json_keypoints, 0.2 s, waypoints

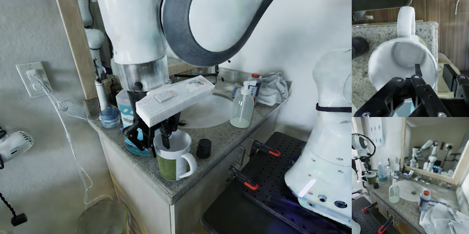R 303 337 109, -1 -11 -99, 11 99 -11, 36. Camera 49 535 379, 61 -61 -50, -71 -70 -1
{"arm": {"points": [304.4, 350.7, 228.2, 300.3, 309.6, 112.1, 306.4, 364.9, 105.8]}}

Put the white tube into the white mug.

{"arm": {"points": [305.8, 348.2, 272.5, 301.5, 306.5, 156.7, 307.3, 361.2, 150.0]}}
